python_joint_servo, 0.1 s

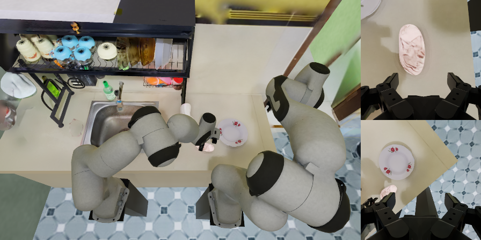R joints -13 -27 -18 -144 -9 118 -29, 340 -519 494, 0 0 -100, -65 -76 0, 81. L joints -71 47 14 -110 -24 154 15, 332 -190 122, -1 1 -100, -98 18 1, 81. Camera -172 -46 1312, 49 0 -87, 4 -100 2
right.servo_j([-0.223, -0.474, -0.314, -2.508, -0.159, 2.051, -0.513])
right.gripper.move(0.081)
left.servo_j([-1.239, 0.821, 0.237, -1.924, -0.416, 2.681, 0.265])
left.gripper.move(0.081)

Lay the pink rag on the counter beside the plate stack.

left.servo_j([-1.255, 0.791, 0.245, -1.973, -0.415, 2.712, 0.262])
